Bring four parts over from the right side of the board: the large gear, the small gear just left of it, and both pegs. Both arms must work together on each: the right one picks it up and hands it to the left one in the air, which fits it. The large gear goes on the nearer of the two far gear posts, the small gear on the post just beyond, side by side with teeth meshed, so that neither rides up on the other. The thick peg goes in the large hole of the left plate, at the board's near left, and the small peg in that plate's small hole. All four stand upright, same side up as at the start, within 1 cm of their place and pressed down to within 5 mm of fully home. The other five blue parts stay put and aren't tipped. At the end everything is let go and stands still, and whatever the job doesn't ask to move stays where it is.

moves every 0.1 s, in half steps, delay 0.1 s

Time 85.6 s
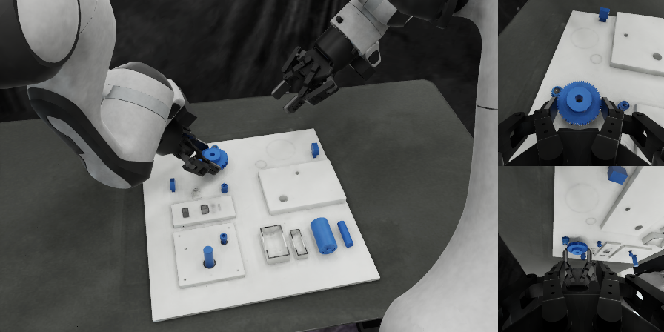C546 R513644433431564467543500410041e553537353 L478669419558577527542500409057e442536327

L497510494
L497508494
L497508494
L497508494
L497508494
L497508494
L497508494
L497508494
L497508494
L497492494
L497476494
L497476494
L497478494
L497478494
L496478493
L497478494
L497478494
L497478494
L500478494
L501484493
L501494493
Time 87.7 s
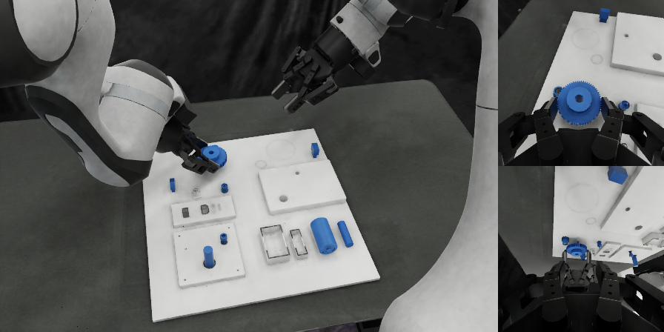C546 R513644433431564467543500410041e553537353 L477668420557578527542501409057e442535326

L501502493
L501506496
L503506497
L501504499
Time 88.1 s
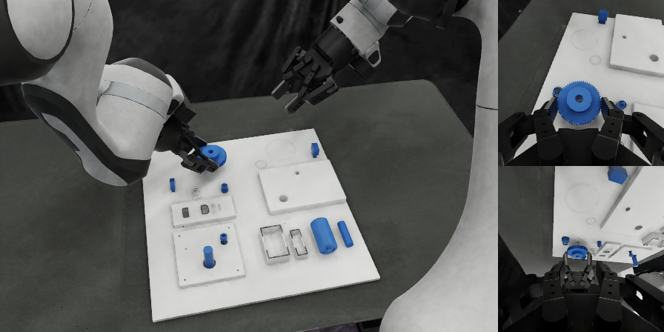C546 R513644433431564467543500410041e553537353 L477667419557578527542500409057e442534325

L503504500
L503504500
L503504500
L503504500
L503504500
L503504500
L501504501
L501504501
L500504503
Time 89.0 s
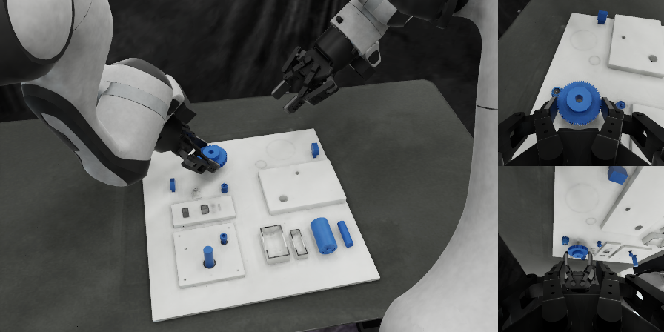C546 R513644433431564467543500410041e553537353 L477667419557578526542500409057e442534325

L499504501
L499504501
L500504503
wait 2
L501500504
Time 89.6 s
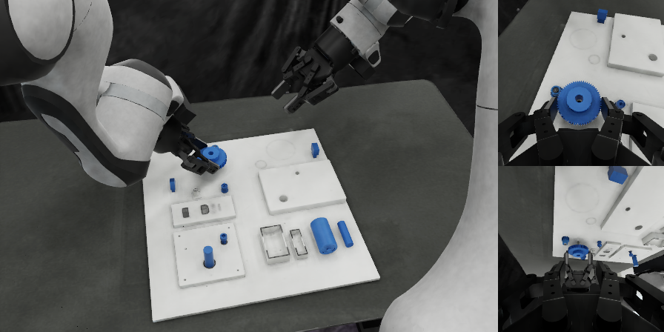C546 R513644433431564467543500410041e553537353 L477668418557578526542499409057e442535326

L501500504
L501498504
L503502508
L503504514
L503506511
L501508510
L500510506
L500512503
L499512501
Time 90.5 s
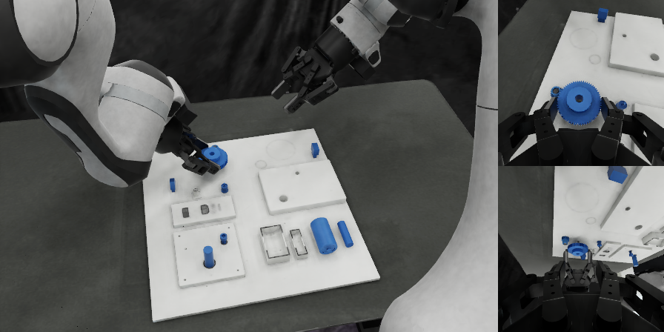C546 R513644433431564467543500410041e553537353 L478669419557578526542499409057e442535326

L499510501
L499508501
L497506503
L499506501
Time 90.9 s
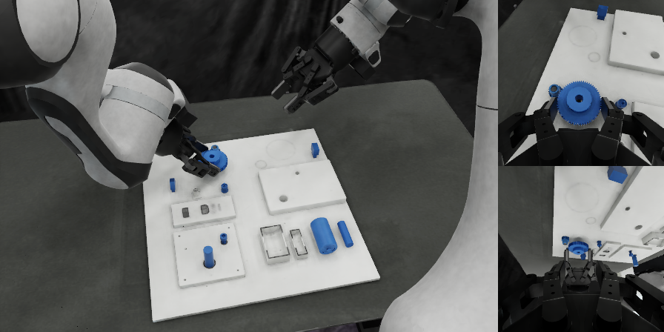C546 R513644433431564467543500410041e553537353 L478670418557578525542499409057e442536327

L499506501
L499506501
L499506501
L499506501
L499506501
L499506501
L499506501
L499504501
hold
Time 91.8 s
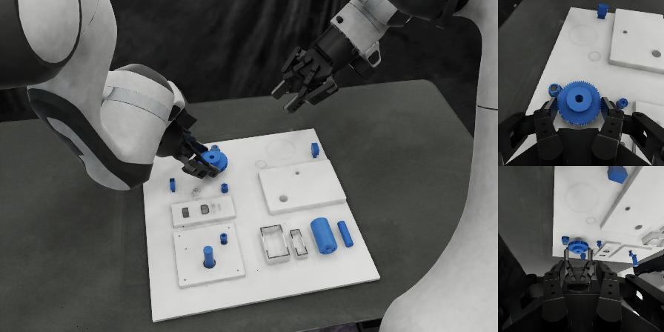C546 R513644433431564467543500410041e553537353 L477671418557578526542499409057e442536327

hold
L499494501
L499494501
L499500501
L500504503
L500510503
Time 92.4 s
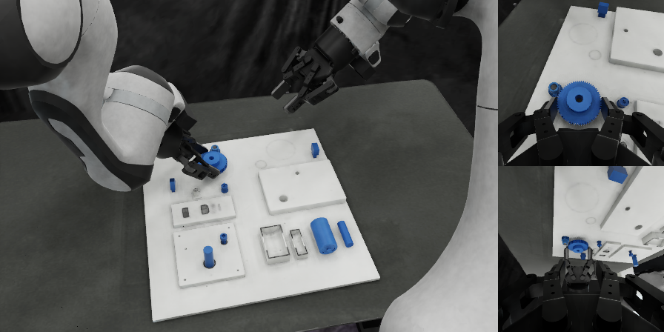C546 R513644433431564467543500410041e553537353 L477671418557578526542499409057e442537328

L500516503
L500514503
L500510503
L500506503
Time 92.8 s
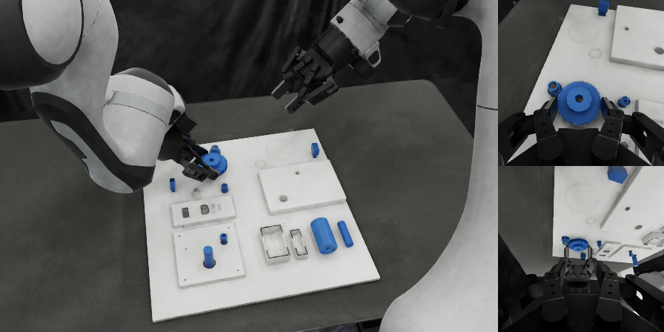C546 R513644433431564467543500410041e553537353 L477673418557578526542500409057e442537328

hold
hold
hold
L500502503500498500514
L500502503500498500512
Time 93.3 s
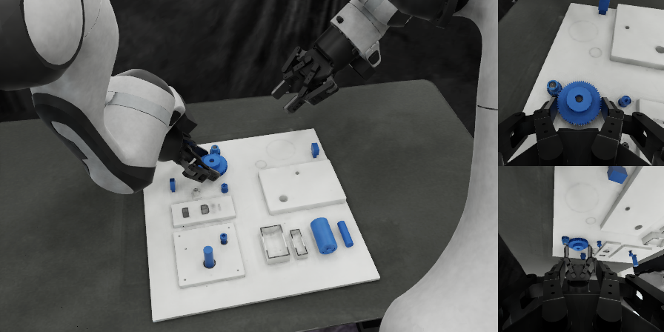C546 R513644433431564467543500410041e553537353 L477673418557578526542499409057e442538328

L500500503500500500512
L500500503500500500508
hold
hold
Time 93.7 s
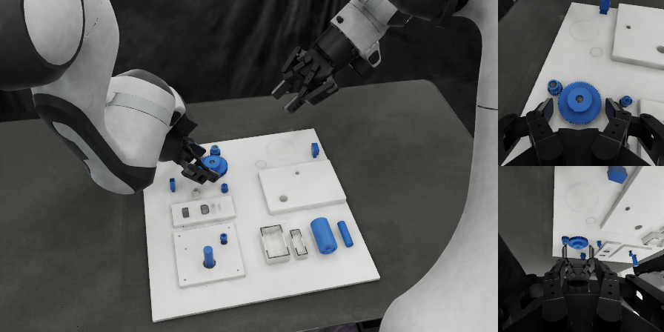C546 R513644433431564467543500410041e553537353 L477673419557578527543500410070e442538329

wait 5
L486484492
L472468483
L455436475
L441406463
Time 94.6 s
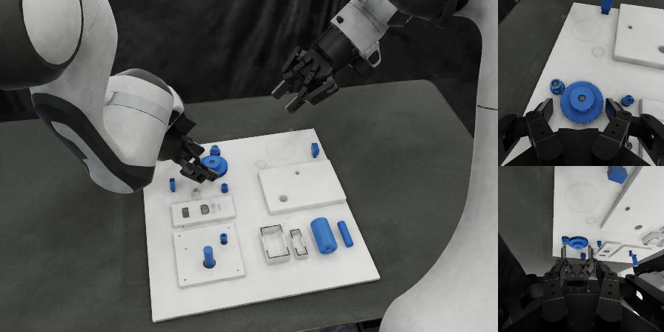C546 R513644433431564467543500410041e553537353 L476673420557578527543500410070e441537328

L443396455
L450396448
L470424448494500500500
L484454451492502500500
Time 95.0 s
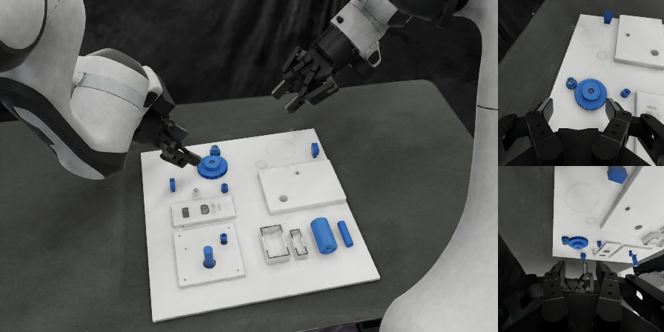C546 R513644433431564467543500410041e553537353 L468661420557577530543503410070e438531322

L496480456492502500500
L499494462490502501500
L497496466492502500500
L497494469492500500500
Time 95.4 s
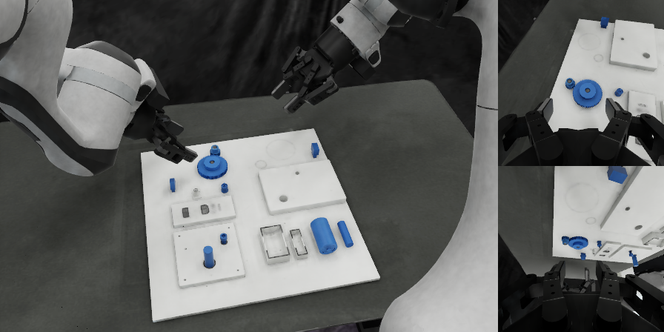C546 R513644433431564467543500410041e553537353 L467658417557577529543502410070e438528319

L497492475494500500500
L497488480
L500488489
L501492493
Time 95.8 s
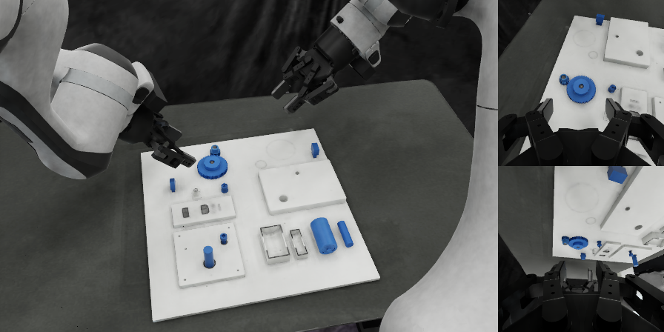C546 R513644433431564467543500410041e553537353 L467657414557578527543500410070e438527317

hold
hold
L501506504
L500506506
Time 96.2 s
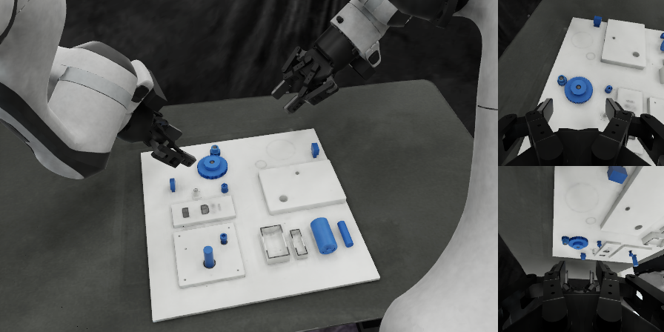C546 R513644433431564467543500410041e553537353 L467656413557578526543500410070e438526316

L499506507
L499506507
L500506506
L500506506
L500506506
L500506506
L500504506
L500502506
L500500508
